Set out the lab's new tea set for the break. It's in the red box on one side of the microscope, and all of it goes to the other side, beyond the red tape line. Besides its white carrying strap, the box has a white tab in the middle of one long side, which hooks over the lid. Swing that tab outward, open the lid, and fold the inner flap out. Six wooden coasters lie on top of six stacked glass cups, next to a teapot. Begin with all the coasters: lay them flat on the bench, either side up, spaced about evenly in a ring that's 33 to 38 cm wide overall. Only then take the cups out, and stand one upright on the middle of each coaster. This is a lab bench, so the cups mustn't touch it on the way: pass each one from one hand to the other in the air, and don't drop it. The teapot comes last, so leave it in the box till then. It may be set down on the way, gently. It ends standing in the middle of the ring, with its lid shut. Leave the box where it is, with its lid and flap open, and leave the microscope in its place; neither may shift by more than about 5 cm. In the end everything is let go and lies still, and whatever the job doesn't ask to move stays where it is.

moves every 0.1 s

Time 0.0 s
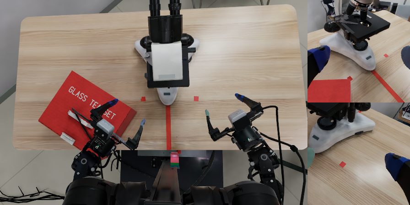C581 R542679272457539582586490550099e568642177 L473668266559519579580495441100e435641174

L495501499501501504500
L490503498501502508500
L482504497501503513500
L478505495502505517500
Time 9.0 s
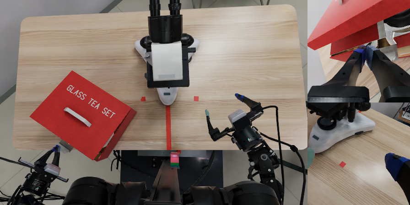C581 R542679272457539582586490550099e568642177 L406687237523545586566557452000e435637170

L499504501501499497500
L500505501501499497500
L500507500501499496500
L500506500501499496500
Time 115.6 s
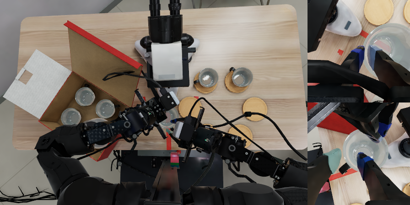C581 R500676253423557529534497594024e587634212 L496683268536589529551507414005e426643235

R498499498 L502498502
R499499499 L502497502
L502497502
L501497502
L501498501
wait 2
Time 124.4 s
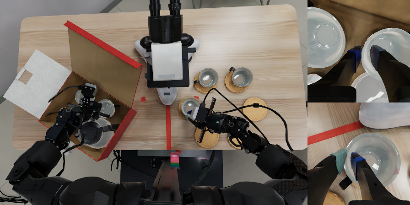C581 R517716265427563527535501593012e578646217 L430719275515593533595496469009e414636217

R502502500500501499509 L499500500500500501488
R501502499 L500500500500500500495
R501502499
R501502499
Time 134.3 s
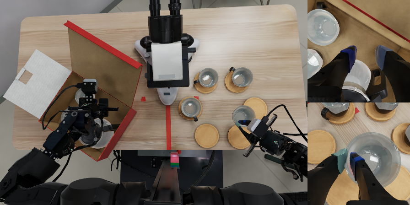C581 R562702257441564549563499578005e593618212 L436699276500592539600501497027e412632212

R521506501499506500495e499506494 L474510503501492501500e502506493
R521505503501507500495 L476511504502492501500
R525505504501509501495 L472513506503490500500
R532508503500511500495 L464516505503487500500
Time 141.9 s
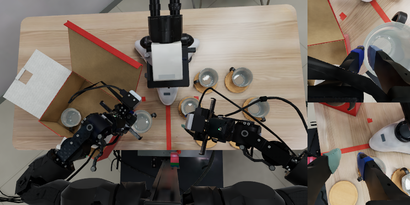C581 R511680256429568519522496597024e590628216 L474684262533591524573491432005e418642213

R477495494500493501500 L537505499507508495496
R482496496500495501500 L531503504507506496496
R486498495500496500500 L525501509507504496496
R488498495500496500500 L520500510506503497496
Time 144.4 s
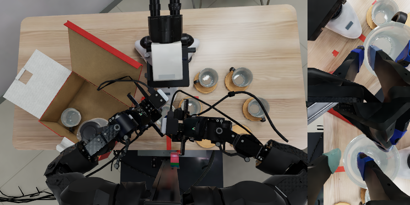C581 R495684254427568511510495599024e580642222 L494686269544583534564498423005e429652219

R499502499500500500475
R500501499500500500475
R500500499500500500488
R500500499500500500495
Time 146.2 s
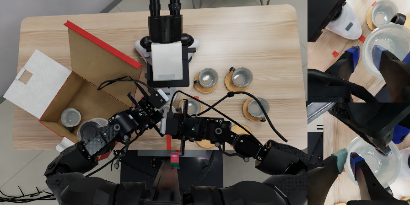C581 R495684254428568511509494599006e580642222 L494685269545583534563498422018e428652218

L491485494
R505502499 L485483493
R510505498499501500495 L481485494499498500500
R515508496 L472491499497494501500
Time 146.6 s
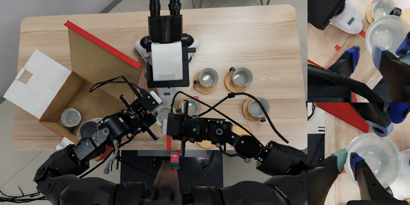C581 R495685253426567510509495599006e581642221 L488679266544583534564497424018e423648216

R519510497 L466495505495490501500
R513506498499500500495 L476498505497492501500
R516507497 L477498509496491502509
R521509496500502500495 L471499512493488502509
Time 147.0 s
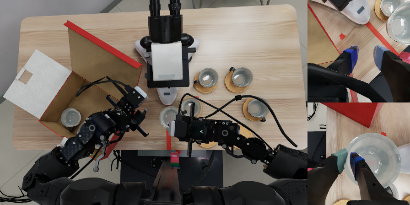C581 R501687251425566509509496599006e584638219 L478678268540586533573492432024e419643214

R521511496 L472499514495489503505
R520510495499501499495 L472497512496489503500
R522509495499501500495 L468496510495488503500
R521510495 L470496510497490504500
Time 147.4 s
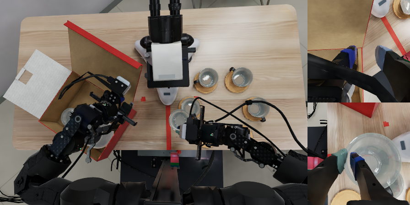C581 R508691249426566510511497599005e587634216 L466677272531589532583491444027e416639214

R521510494499502499495 L470500506497490504500
R522510493 L466502503497488504500e488479493
R521510494 L469503502498489504500e489480493
R522510493499502499495 L472511501497488504500
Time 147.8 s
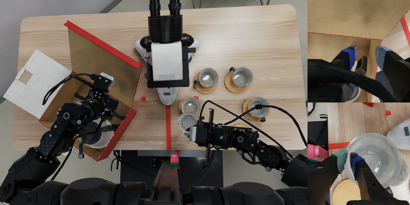C581 R515694248425565511513498599005e589630213 L455678274522592533590494457027e413633212

R523510491 L472519500496486503500
R521511492 L477516499497489503500
R519510493499501499495 L479519500497489503500
R520509492500501501495 L478525500496487502500
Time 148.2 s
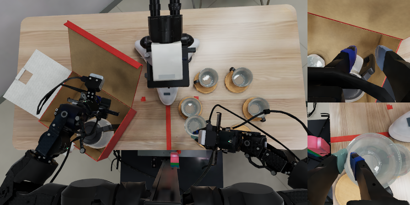C581 R521697245424564512514498599005e591627212 L446685274513594533596496473027e412633210

R522511491 L479525499496487502500
R522511492499502499495 L480526497495488502500
R521509493 L477527498496488502500
R522511491 L476528497496488502500
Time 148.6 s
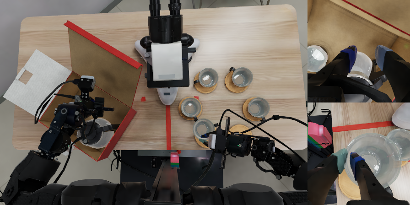C581 R528700242423563513515499599005e591625211 L437694274505595530599498489027e414635209

R521510491499501499495 L473524494496488503500
R520509492 L470522493497488504500
R521510492 L468521493497487505500
R522510492499502499495 L468518492497486504500
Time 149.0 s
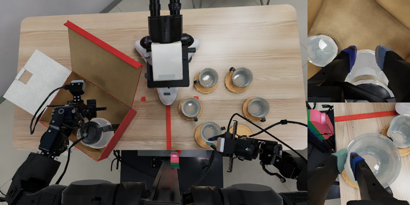C581 R535703240423562513517499599005e592624210 L425703271495597525600503505027e414637208

R522510492 L470514492498487504500
R520509492 L473511493498488504500
R512505495 L486507496499493501500
R509504496 L489506497500493501500
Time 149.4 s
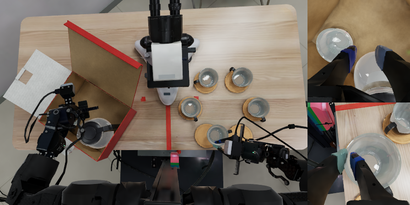C581 R541706237424563514518500598005e592624210 L416706269488597523598508518027e415637207

R508503497 L488507496499492501500
R509504496500501500495 L488508495499492501500
R507503496 L490506496499493501500e505508497
R507503496 L493505497499494501500e505508497
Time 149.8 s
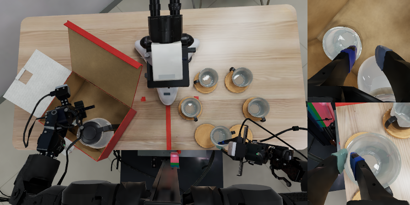C581 R544707237424563515519500598005e592624210 L412708268484596521596510527027e416639207

R505502498 L496504497499496500500
R505502498 L495504497500496501500
R505502497 L494505497500495501500
R506503496 L494506496499495501500
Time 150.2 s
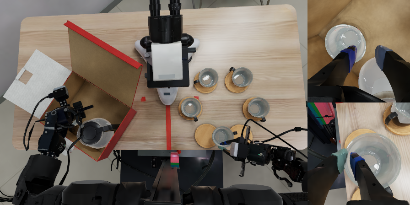C581 R545708236424563515519500598005e592624210 L410710267482596519594511532027e417640206

R505503497 L495504497499496501500
R503502498 L498503499
R501501498 L500502500
hold
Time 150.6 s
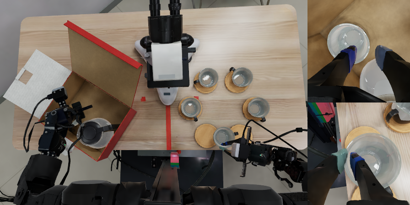C581 R546709236424563515519500598005e591625210 L409711266481596518593512535027e417641207

hold
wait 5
R491503502 L500507499
R481506504 L500513499
R472510506 L501517498
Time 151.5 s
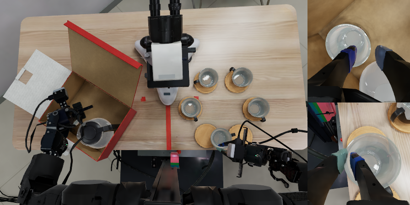C581 R543711235425565514518501598005e591627210 L408714266480596518592513536027e418642207

R468511507 L501516499
R477512507 L500513500
R487511505 L500511500
R497507503500501500514 L500506500500500499473
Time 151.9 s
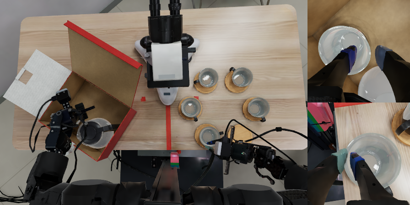C581 R535716236424563514519501598006e588633210 L408719266480596518592512536020e420645208

R500502502499501500513 L501503500500500499473
R501501502500500500510 L500500500500500500487
R501501502
hold
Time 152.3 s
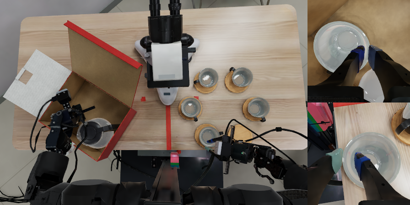C581 R535716237424563514519501598017e588634210 L408719266480596518592512536005e420645208

hold
hold
R500496501500500499507 L501493503500502500496
R500492501500500499507 L502486505
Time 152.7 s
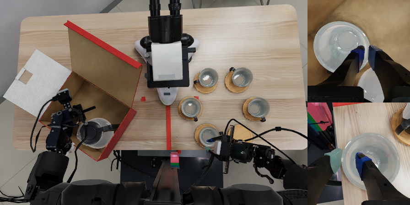C581 R534715237424563514519500598021e588633210 L410718266482597517593511535005e420645208

R499488501 L505479509500503499496
R503490501 L503476510500504499496
R501489502 L507470513501508498496
R500488503 L511466514501511498496e493491502
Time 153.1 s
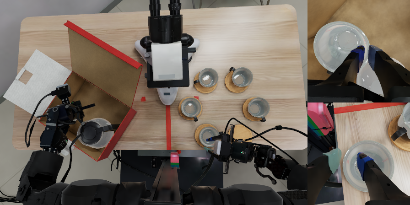C581 R533711237423563514519500598023e589630210 L412709269485597517596510527005e417641209

R501491503 L508474512501509499496e496495502
R500490503 L510475512502511498496
R500487505501499499500 L513471512501515496496
R500489504 L510477512502511497496
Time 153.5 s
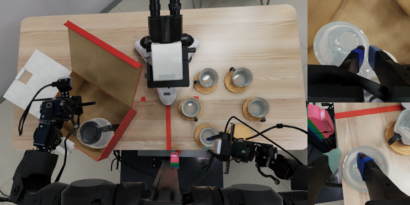C581 R533708238424563514518500598023e591627210 L417699273492598520599505511005e415638210

R500489504 L509480513502512498496
R499486505 L514480513501516496496
R496483509 L515479516503518495496
R493482512502499499500 L514483514503517495496
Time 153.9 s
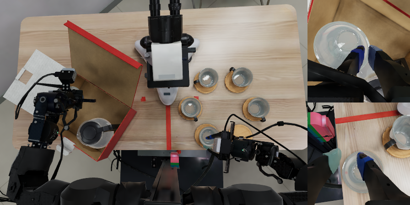C581 R531703240424564513518500598023e592624210 L422692279503597523599499489005e415637213

R492481514503499499500 L516490506502517495496
R492481513 L518494500502517495496
R492482513 L523497491501517496496
R492482514502499499500 L528498485501517497496
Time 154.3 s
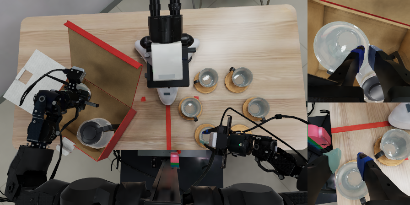C581 R528696244424564514517499599023e592622211 L431690278514596523594494466005e414636213

R493484513 L531496481500516497496
R493486512 L532492480499515497496
R494488510502499499500 L530491481499513498496
R494488510 L529488482499513498496e495489498
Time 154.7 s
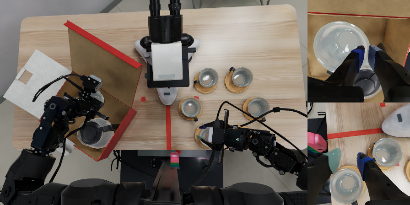C581 R525692248425565514516497599023e592622212 L443688271522596519585490448005e413634210

R493488510 L530487481499514498496e495490500
R494488510502499499500 L528486483500514499496
R492488510 L531486484500514499496
R491487511 L531485484500515499496
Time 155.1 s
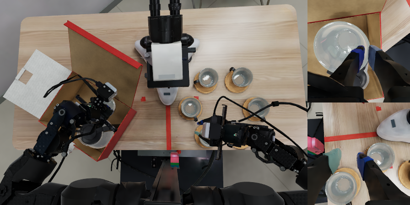C581 R523688252426566514515496599023e592622213 L454683264525596513574490433005e412632211

R493489510 L528487487500513498496
R490488511502499500500 L530488487501514497496
R489487512 L533489486501516497496e503503513
R491488509 L525491490501512498496e500498513
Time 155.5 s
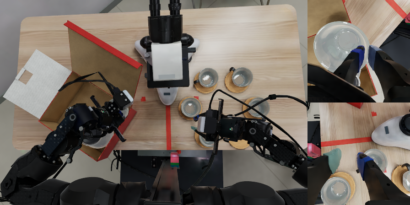C581 R519684255427566515515495599023e592624214 L465679259530595508559488420005e413634215

R491489510502498500500 L524493490501513498496
R489488511 L528494489502517498496
R485485515503498501500 L533495487502520497496
R486486514503498500500 L531497488503520498496e509507521
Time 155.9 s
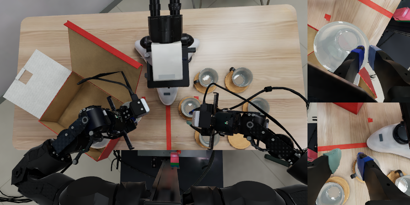C581 R515681260427567514513493599023e590627217 L475677255533594503540489409005e416638220

R486486514502498500500 L528501490503520498496e508503521
R486486514502498500500 L526503491504520498496
R486490512502497500500 L524506492504520498496
R487493509502497500500e495504516 L523508492504519499496
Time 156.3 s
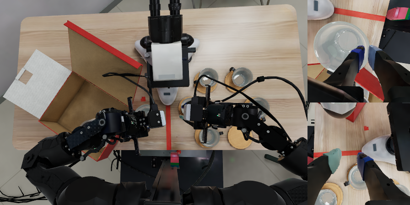C581 R509676264426567512509491599023e588631222 L486679252535594499513494401005e420641227

R489496508501497500500e495501516 L522511494505518499496e511503518
R490498507 L521511497505517499496e509499518
R493498505 L511507499503511500496
R494499503500498500500 L511505500504510499496
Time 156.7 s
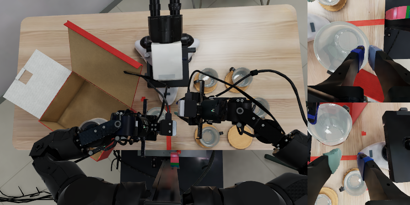C581 R506675266426567511506490599024e586632226 L492683251534594498493501400005e424642233

R494500503 L511506502506512500496
R494499503500498500500 L512505500505512499496e506498512
R495500502e499495510 L510502502505511499496e503494512
R495501502499499500500e499494511 L506501504506511500496
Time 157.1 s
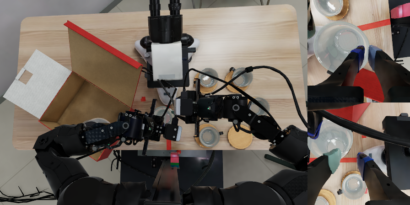C581 R503675267426567509503490599024e584633229 L496685251534594500477508403005e426642236

R496501502500499500500 L507500504505510500496
R494500502500498500500 L506499503504508499496
R493500502 L505498503504507499496
R495500502 L503499502502505500496
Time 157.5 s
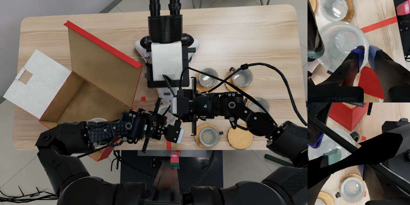C581 R501675268426567507501490600024e583633232 L497684253534594503467515407005e427642237

L503499501
hold
hold
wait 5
R497504501
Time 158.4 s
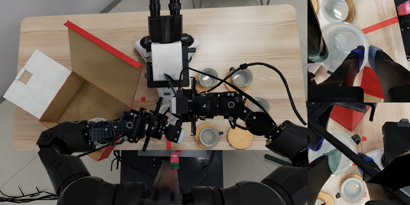C581 R500675268426567507501491600024e583633232 L498684253535594502466515407005e428642238

R495507502
R494509503
R496507503
R497506501
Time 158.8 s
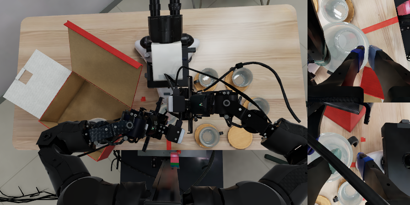C581 R499677269426567507501490600024e581635233 L498684253535594502466515407005e428642238

R498507501
R497509500
R498508500e498500504
R499505499500499500476e500498503
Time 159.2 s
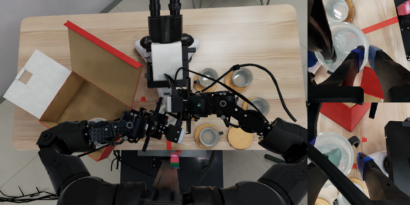C581 R498681269426567506501492600017e580636234 L498684253535594502466515407005e428642238

R501501501501499499476
R500499502501500500488
R500500500500500500495
R500500500500500500495
R500500500500500500495
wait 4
L499500500500500500514
